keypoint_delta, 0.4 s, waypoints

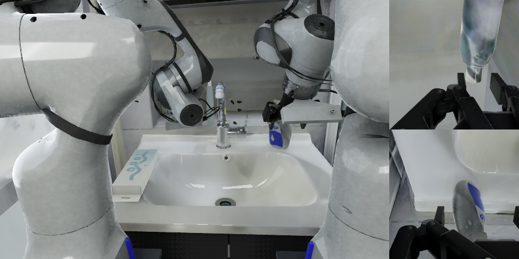R 260 282 772, 3 82 57, -100 0 4, 89. L -98 216 1064, -24 -1 97, -97 0 -24, 39. Camera 375, -2 34 94, 100 5 0

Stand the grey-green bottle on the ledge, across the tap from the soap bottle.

R500500500 L497498528490494495498494500
